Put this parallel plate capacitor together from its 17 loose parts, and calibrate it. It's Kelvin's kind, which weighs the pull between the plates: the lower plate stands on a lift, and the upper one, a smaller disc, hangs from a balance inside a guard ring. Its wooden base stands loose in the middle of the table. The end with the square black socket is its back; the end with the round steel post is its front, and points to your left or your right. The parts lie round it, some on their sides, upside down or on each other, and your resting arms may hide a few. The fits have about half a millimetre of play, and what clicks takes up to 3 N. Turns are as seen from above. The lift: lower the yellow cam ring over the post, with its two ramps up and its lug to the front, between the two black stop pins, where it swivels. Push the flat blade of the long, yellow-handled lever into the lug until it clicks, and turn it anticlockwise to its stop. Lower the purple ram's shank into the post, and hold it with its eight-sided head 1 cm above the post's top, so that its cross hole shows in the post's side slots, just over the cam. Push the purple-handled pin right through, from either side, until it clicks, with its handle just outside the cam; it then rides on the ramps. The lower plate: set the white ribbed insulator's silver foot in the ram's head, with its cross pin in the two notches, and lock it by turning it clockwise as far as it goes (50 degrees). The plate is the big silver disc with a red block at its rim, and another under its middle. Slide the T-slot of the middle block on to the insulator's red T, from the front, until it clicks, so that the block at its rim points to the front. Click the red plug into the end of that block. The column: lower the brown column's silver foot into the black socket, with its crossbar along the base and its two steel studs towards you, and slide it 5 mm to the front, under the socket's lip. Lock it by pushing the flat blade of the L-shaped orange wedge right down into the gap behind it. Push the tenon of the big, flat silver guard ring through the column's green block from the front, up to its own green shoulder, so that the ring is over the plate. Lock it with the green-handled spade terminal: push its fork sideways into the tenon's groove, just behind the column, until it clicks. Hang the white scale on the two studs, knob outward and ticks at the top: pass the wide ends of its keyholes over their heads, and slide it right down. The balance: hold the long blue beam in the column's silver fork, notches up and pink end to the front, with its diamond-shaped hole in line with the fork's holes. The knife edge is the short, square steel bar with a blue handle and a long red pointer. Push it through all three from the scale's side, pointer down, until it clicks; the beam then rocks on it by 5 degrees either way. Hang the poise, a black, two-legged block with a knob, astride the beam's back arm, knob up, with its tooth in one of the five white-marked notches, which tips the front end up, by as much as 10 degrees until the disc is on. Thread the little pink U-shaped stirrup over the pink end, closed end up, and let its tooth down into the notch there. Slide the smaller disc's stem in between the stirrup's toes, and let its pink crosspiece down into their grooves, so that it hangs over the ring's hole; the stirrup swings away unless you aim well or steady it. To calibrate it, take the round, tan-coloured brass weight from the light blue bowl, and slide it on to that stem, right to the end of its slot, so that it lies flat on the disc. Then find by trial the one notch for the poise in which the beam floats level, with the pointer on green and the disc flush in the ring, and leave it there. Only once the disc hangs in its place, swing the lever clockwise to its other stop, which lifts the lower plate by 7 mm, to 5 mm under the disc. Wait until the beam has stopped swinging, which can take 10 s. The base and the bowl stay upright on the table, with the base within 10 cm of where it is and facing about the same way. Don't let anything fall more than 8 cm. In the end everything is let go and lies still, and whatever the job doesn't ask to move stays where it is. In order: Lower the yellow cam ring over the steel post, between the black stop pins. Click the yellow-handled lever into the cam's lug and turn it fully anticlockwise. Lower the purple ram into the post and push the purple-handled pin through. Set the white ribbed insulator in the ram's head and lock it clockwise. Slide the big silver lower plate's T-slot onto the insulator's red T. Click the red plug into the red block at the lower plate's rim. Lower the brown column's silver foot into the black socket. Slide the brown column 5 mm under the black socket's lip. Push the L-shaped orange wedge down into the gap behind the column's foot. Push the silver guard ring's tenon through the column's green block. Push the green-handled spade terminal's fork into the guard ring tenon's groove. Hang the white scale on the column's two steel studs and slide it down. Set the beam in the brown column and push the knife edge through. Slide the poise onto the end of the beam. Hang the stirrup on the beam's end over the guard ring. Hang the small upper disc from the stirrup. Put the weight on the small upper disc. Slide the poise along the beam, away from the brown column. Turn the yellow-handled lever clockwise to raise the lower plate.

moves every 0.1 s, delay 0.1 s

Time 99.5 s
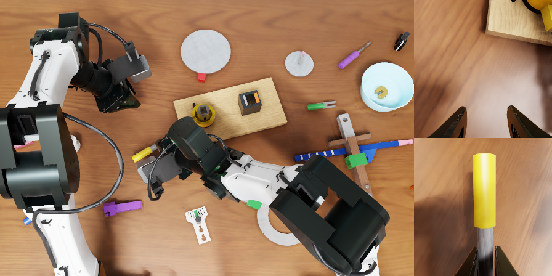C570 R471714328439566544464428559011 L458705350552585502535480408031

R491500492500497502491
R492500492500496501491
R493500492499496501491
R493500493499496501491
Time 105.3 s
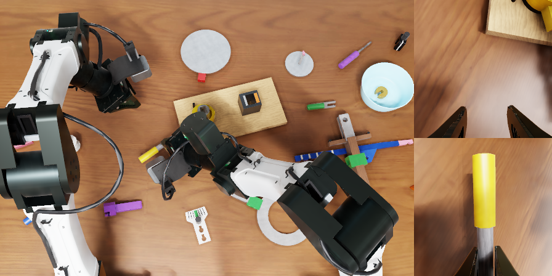C570 R474714328435565540460426555011 L458705350552585502535480408030

R508503506
R510503507
R510503507
R508503506
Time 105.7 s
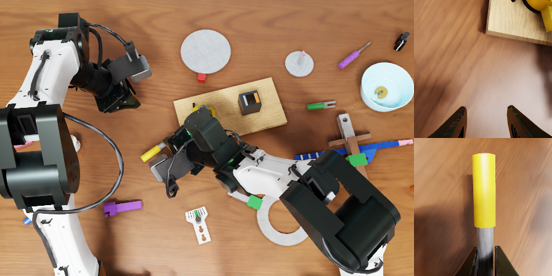C570 R476714330435565540460426555011 L458705350552585502535480408030

R505503503
R504503503
R504503503
R504503502
R504503502
R504503502
R503503502
R503503502
R503502502
R503502502
R503502502
R503502502
R503502502
R502502502
R502502502
R502502502
R502502502
R502502502
R502501502
R502502502
R502501502
R502501501
R502501501
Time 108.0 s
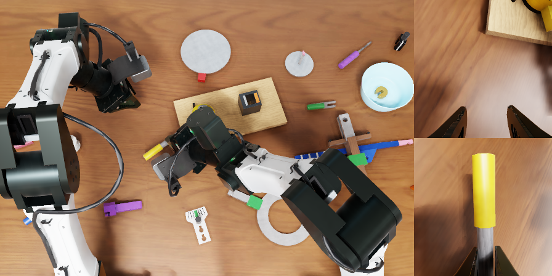C570 R476714330435565539460426554011 L458705350552585502535480408030

R505501495500493500490
R507502488500485500490
R510501485501479500490
R512501484501477499491
R508501488501483500490
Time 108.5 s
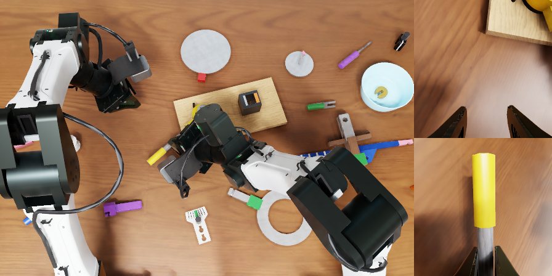C570 R479714327430565529452427548011 L458705350552585502535480408030

R508501490502485500490
R508501491501486500490
R508501490501485500490
R508500491501486500490
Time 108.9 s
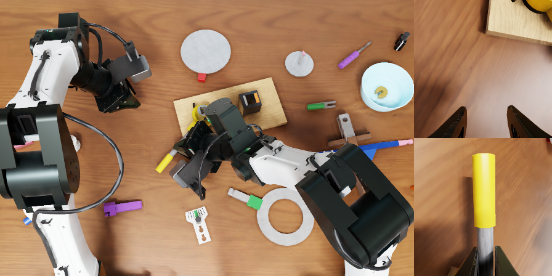C570 R482714324426565518444426539011 L458705350552585502535480408030

R507500492500487501490
R507499493500487501490
R506499494500489501490
R503499495500492501490
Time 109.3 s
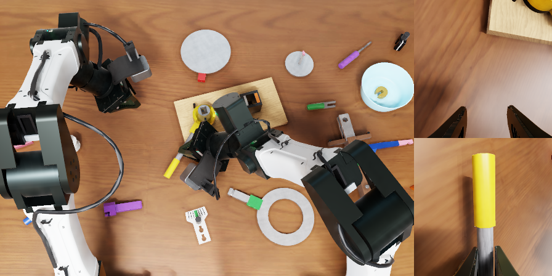C570 R484714323425565510440426532011 L458705350552585502535480408030

R501499497500495501490
R499499498500497501490
R499499498499497501490
R499499498
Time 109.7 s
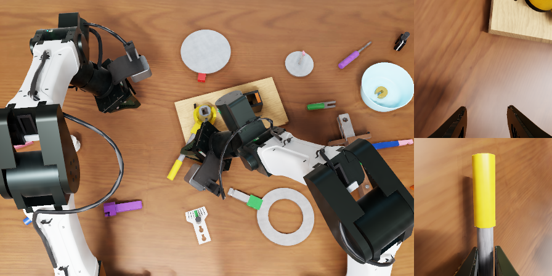C570 R484714322425565509440427531011 L458705350552585502535480408030

R498499498
R498499498
R498499498
R498499498
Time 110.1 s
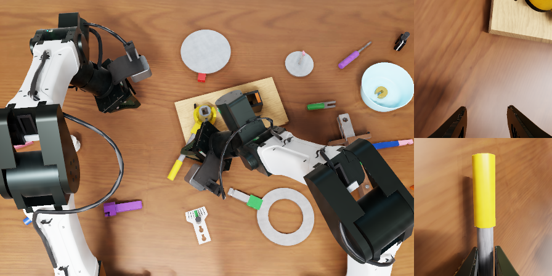C570 R485714322425566508439427531011 L458705350552585502535480408030

R498499499
R498500498
R498499498
R498500498
R498499498500498502527
R498500499500498502527
R497499497499498502519
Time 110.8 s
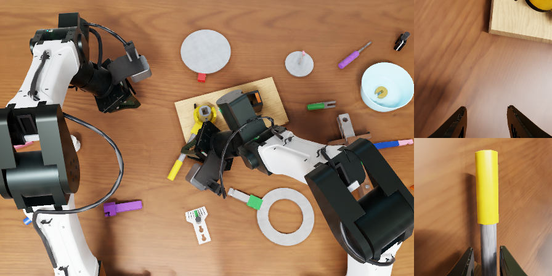C570 R488715325427568511439429534036 L458705350552585502535480408030

R487496490500494504500
R486495489500494504500
R488495491500495504500
R489495493500495504500
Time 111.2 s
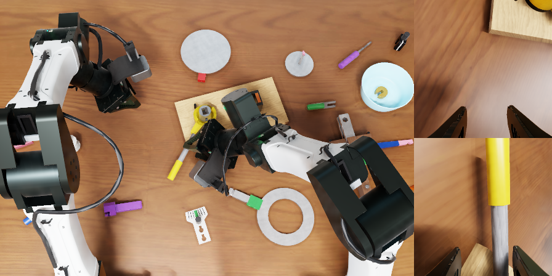C570 R487715324426567509439428533036 L458705350552585502535480408030

R493496495500497502500
R496497498
R498497500
R499497502
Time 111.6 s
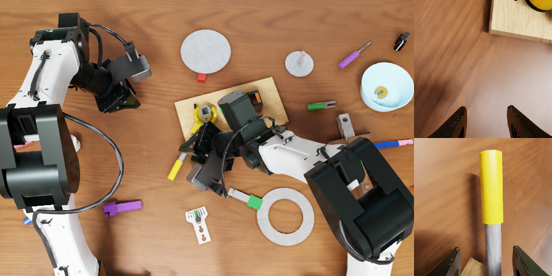C570 R486715322425566507439427532036 L458705350552585502535480408030

R499498502
R499498502
R499498502
R499498502
R499498502
R499498502
R499498502
R499498502
R502499502
R505500502500502499500
R508498502
R510495502
R514490504500505498500
R518485507500509497500
R526479516500519497500
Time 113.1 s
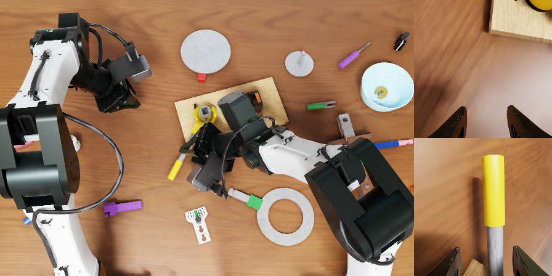C570 R486713322426567508439428533036 L458705350552585502535480408030

R534479522498529496500
R544482526494541496500
R551483531492550498500
R557483534490558502500
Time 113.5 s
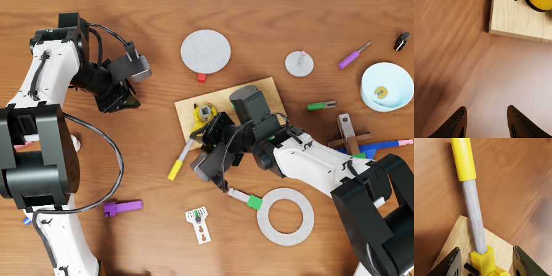C570 R495705329433568529450429550036 L458705350552585502535480408030

R562483534489562505500
R565486532488564509500
R566487531488565513500
R566490530489564516505
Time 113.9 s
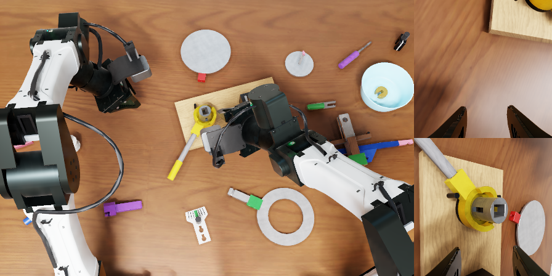C570 R510699339453568556490433574036 L458705350552585502535480408030

R565491527491563518505
R564493526492562519500
R562492526494561521500
R562490531497563523500
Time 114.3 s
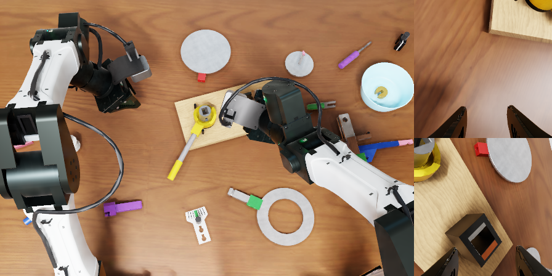C570 R526698346479569569543443570041 L458705350552585502535480408030

R560488536500564524500
R562496537502566525500
R565505535504567526500
R566510533508566525500
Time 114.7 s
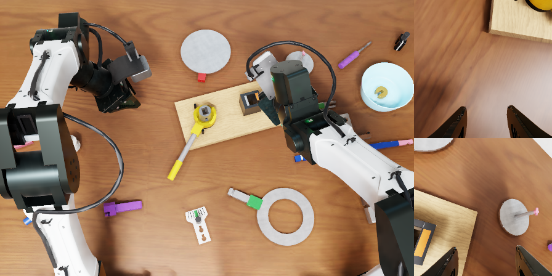C570 R540696358506568573586459531041 L458705350552585502535480408030

R567511532511565523500
R565513528514562521500
R563514526517559518500
R561516521518554515500
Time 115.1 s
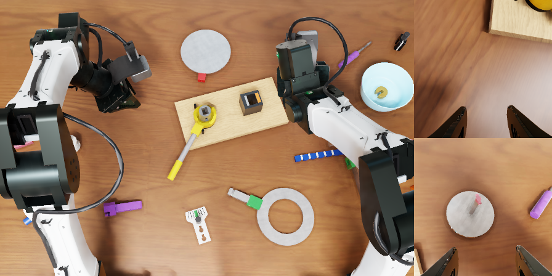C570 R556701369534566567594479473041 L458705350552585502535480408030

R559517517519550512500
R553516511517543509500
R547515507515536506500
R537511504511527503500
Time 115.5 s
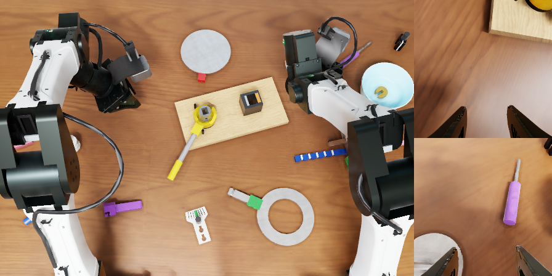C570 R570709376553562558575497434041 L458705350552585502535480408030

R529507502508519500500
R522503499505513498500
R518500498503510498500
R516499498502508498500
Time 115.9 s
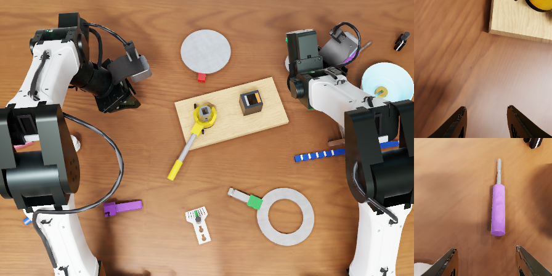C570 R573710377557560556569501428041 L458705350552585502535480408030

R515499498502507497500
R516500496501507497500
R516501496500506497500
R513501497500505497500
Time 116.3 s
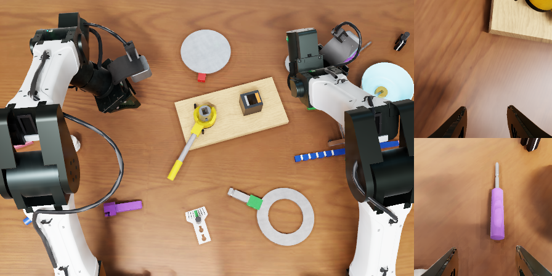C570 R575710376560559554566501425041 L458705350552585502535480408030

R508501498500503498500
R502500499
hold
hold
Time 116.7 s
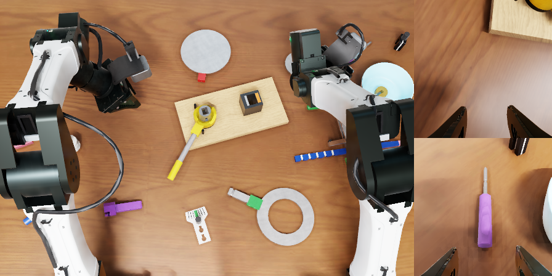C570 R577710376562558553565500424041 L458705350552585502535480408030

hold
hold
R503503504
R507507507
R512511511
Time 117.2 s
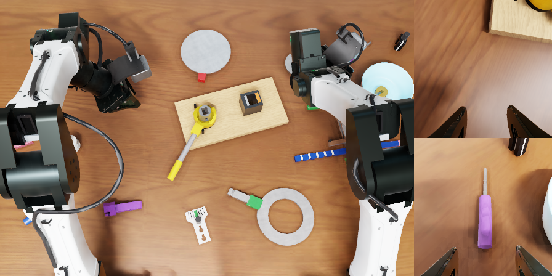C570 R577710377562558553564501423041 L458705350552585502535480408030

R514514513
R512513513498498501500
R510511513498497501500
R506509513499496502500
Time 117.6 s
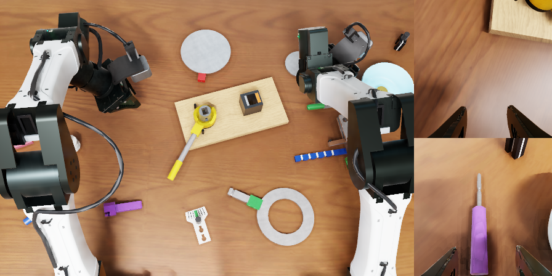C570 R584714380564557551562500422041 L458705350552585502535480408030

R505508512499496502500
R503508509499496502500
R501506507500497501500
R499505505500497501500
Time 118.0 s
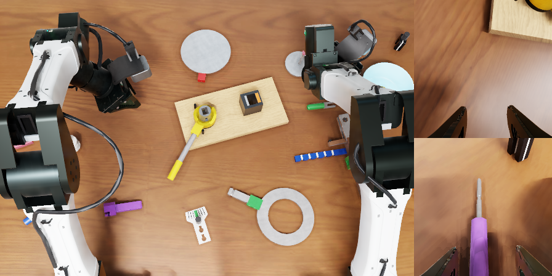C570 R586716382564558551562501422041 L458705350552585502535480408030

R498503504499497501500
R498502504499497501500
R498502504499497501500
R498503503499497501500
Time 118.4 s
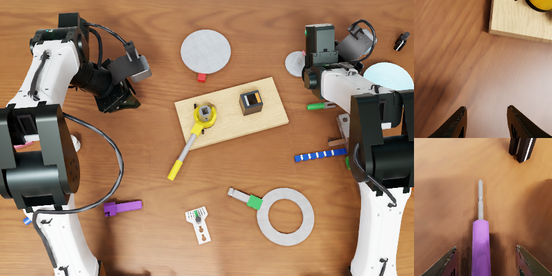C570 R585716383563558552562501422041 L458705350552585502535480408030

R498503502499497501500
R498502501
hold
hold
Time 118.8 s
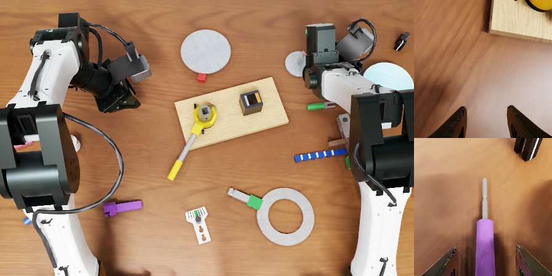C570 R585716383562559553564501423041 L458705350552585502535480408030

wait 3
R501501498
R501501498
R501501498
R500501498
R500501498499500500460
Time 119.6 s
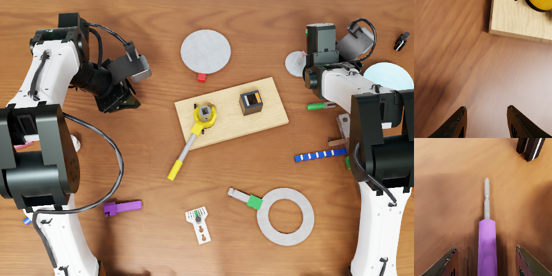C570 R585716384561559553565502424041 L458705350552585502535480408030

R500501498499500500460
R500501499500500500484
R500501499500500500487
R500501499500500500487
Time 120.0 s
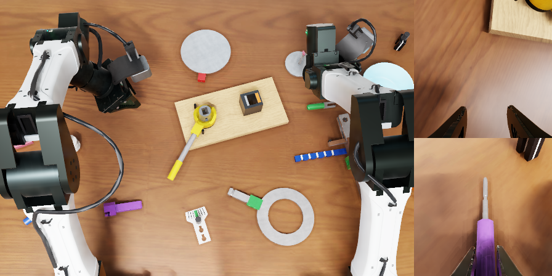C570 R585717383561558553565502424014 L458705350552585502535480408030

R500501499499500500487
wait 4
R501500499 L497498496496493500500
R501499499 L494496492492485500500
R501494499 L488492481484472499505
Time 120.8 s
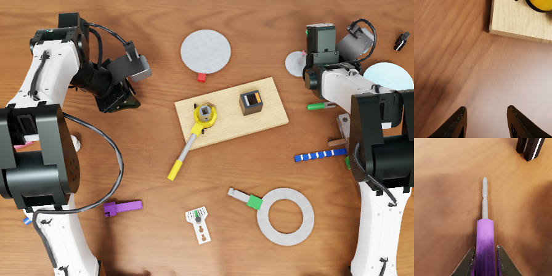C570 R585717383561558553565502424014 L458705349552585501538477411030

R501489499 L481485474480462499505
R499476498499497501490 L475480468475451500508
R497464498499495501490 L474481462471445500506
R493449491498491502490 L476486458469442501509
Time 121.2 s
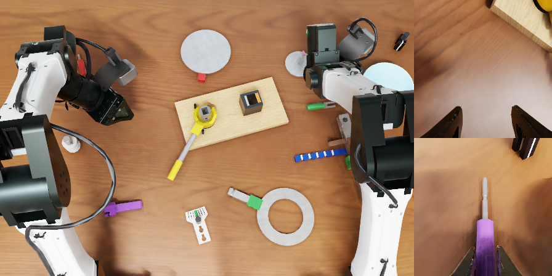C570 R585715380560563550566496425014 L451701337552585503574456449041

R491434486499487503490 L478490456467440502506
R489424472497482504490 L481493456468440502508
R488423460495478504490 L482496457468440502506
R488432447493475505490 L484500457469441502508
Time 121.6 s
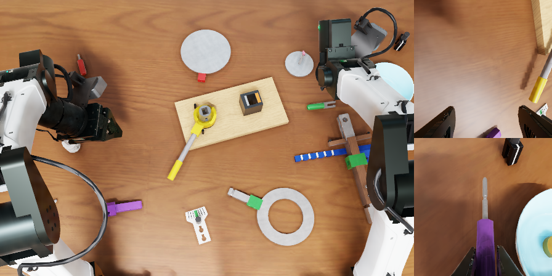C570 R583698369551569551576492435014 L447699324550586504586450505050

R487440440492473505490 L486502458470442502506
R485449435493471506490 L488504460471442502500
R483454432496470507490 L488504463472442503500
R481461430498469508490 L489506463472442503500
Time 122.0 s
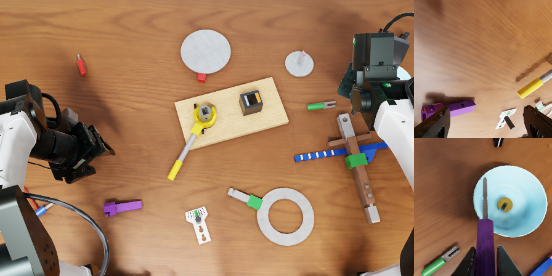C570 R581682344533579552590490457014 L445699310547588505566461564055

R479466429500469508490 L490508463473442503500
R479476437501472507490 L491510464474443503500
R479483445502475507490 L491510466475445504500
R483490462502482505490 L492511470478452504500
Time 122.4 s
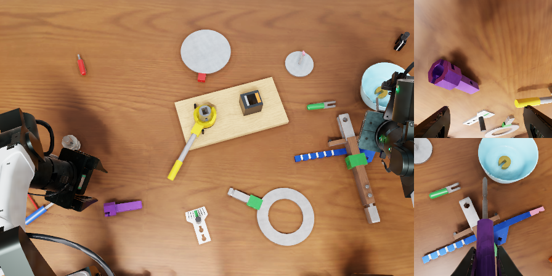C570 R577675319514583554598496480014 L444701299543590506521483596055

R488494474502488504490 L493511473481458504500
R492495489503493502490 L494509480487470503500
R494496497503495502490 L494507485492479503500
R495495501503497501490 L494505491495488503500
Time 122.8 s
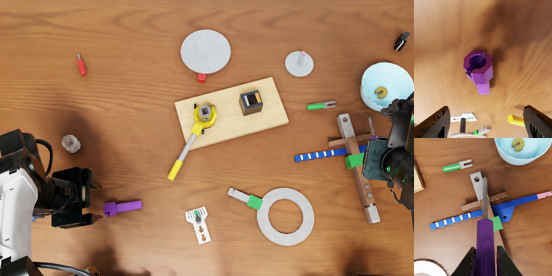C570 R575674312507583555599499488014 L443703293540592507488497599055

R496494502503497501490 L495504494497493503500
R497494502503498501490 L495504496497496503500
R497494502503498501490 L495504496498497503500
R498494502503499501490 L495503496498498503500
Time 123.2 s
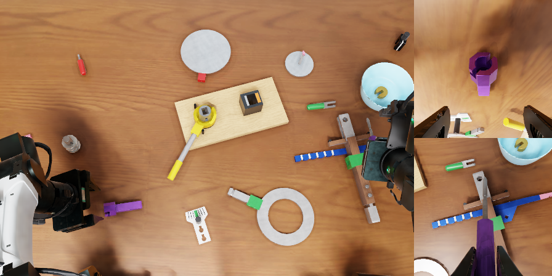C570 R574674312506583555599500490014 L443703293539592508483499599055

R499495502 L495503496498499503500
R500497502 L496503496499499503500
R500497502 L497502497
R500498501 L498501498
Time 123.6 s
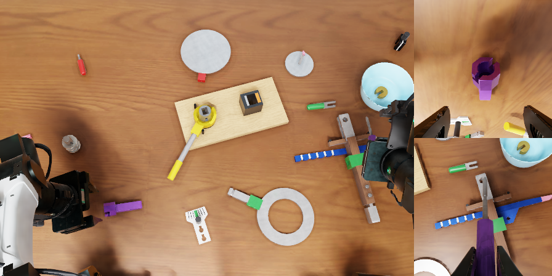C570 R574673312505582556600500491014 L442704291537593507482500598055

hold
hold
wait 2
L503505501
L506511501
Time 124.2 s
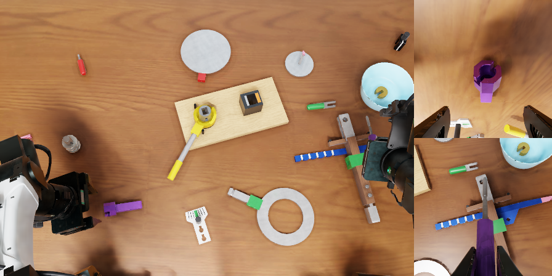C570 R574673312505582557600500491014 L441705292535593508481498598055

L510517500
L512521499
L513521499497501499500
L513520498496501499500
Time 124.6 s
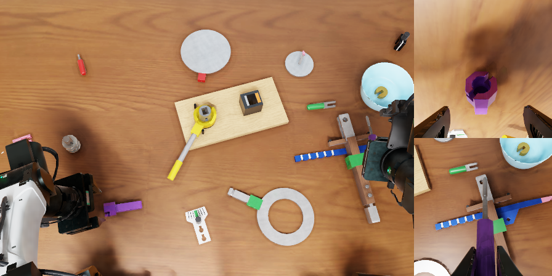C570 R574673312505582557600500491014 L443711293534593510481496598055

L511517497496501499500
L509515497497501499500
L508512497497501499500
L507510497497502499500
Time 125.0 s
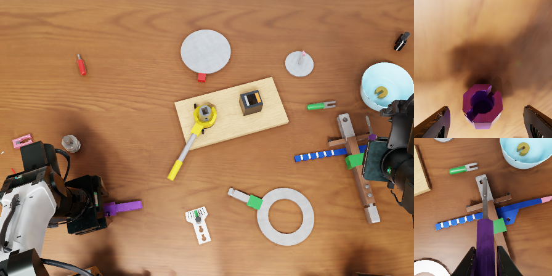C570 R574673312505582557600500491014 L445715293534593510481497598055

L506507497497502499500
L505504497497501499500
L504503497
L504503498
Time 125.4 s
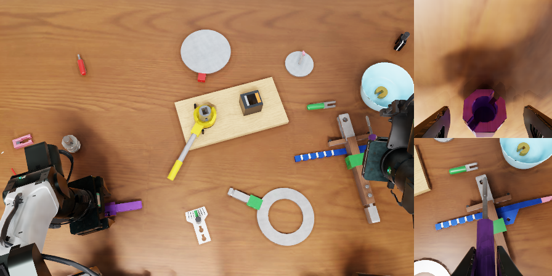C570 R574673312505582557600500491014 L446716293535593509481498598055

L504503498
L504503498
L503502498
L502501499
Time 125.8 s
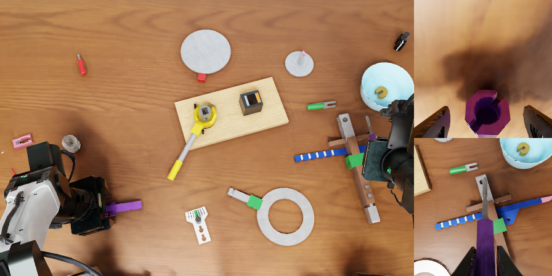C570 R574673312505582557600500491014 L446717292535593507482499598055

hold
hold
hold
hold
L500500500500501500460
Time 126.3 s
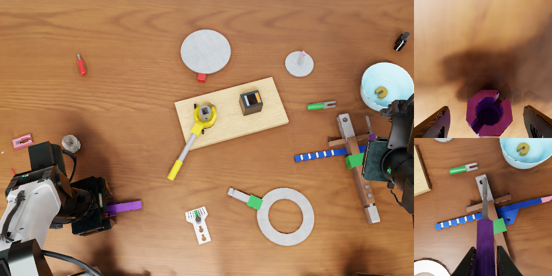C570 R574673312505582557600500491014 L447717292535593507482500598045

L500500500500501500460
L500500500500500500466
L500499500501500500473
L500500500501500500473
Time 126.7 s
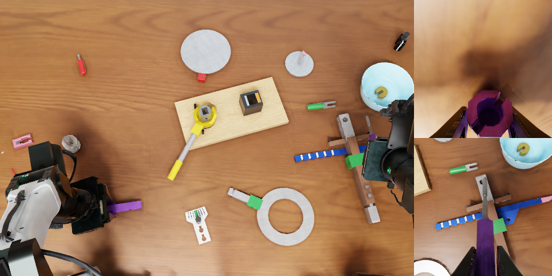C570 R574673312505582557600500491014 L447717292535593507482500598029

L500500500501500500473
hold
hold
hold
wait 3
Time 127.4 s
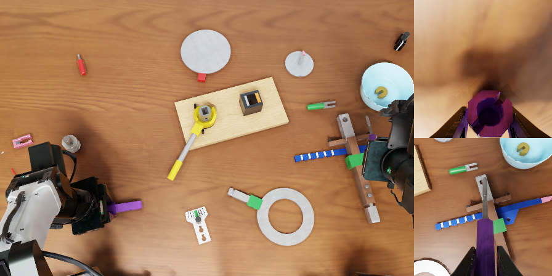C570 R574673312505582557600500491014 L447717292535593507482499598029

hold
R500496510507502499490 L500498500
R499492520515504499490 L501496500
R491498524522506502490 L501491501
R483509523524507505490 L500487502501501500490
R468524516522504511490 L501481507504505499490
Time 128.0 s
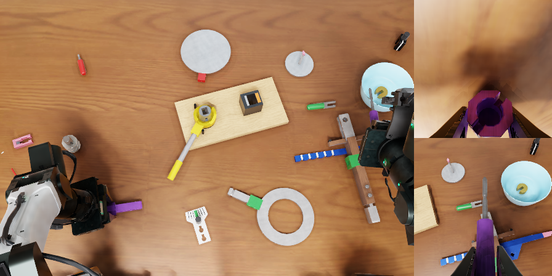C570 R571667323506560580599504490014 L447716291535593506482500598029

R457535509519501516490 L502476514508509499490
R444545499512495521490 L505472528517520499490
R436548493507491524490 L510471537524530499490
R431551487499487524490 L517470545531540499490
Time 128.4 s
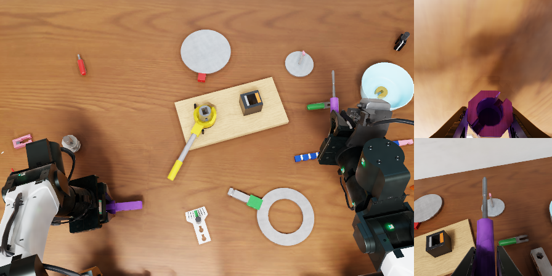C570 R550673328487534593597524505014 L448711294537593509496492600029

R429555483493485523490 L521470548535547499490
R435556479488486520490 L524469550537550500490
R441556476484487517490 L526470548537550500490
R455552477483490513490 L529469546538550501490
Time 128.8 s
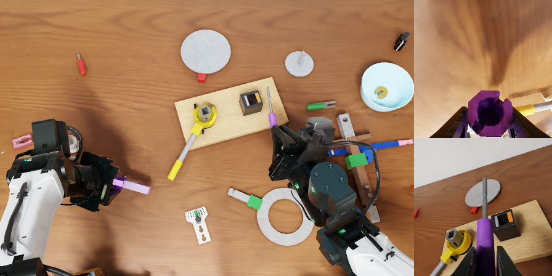C570 R525686323461530587586546523014 L455704307543588521540460583029

R464546479484492510490 L530468545539549502490
R473537482487494509490 L533465544541550503490
R477531484489496509490 L535464543542551504490
R480528486490497508490 L537463542544551505490
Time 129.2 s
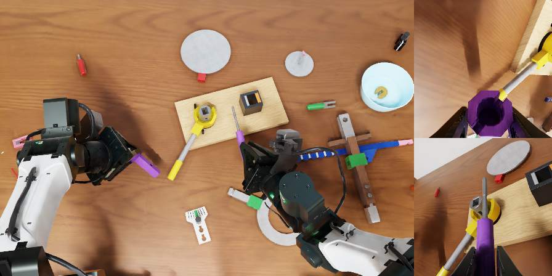C570 R513695319451532581578558525014 L463697320553579530571439535029

R482528486489497508490 L539463541546552505490
R484527487490498508490 L541464537546551505490
R484526488490498508490 L543465534547550505490
R487527490490498505490 L542469530545547504490
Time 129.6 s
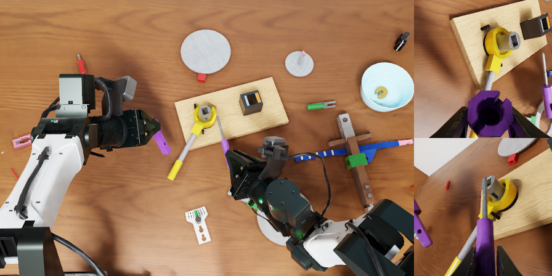C570 R506701316445533576571567522014 L476689332566568533575445463029

R488526492491498504490 L541471526544544503490
R490520499493499503490 L538475522540540502490
R491517503495499501490 L537477519538537502490
R494512506497499501490 L535480517536533501490
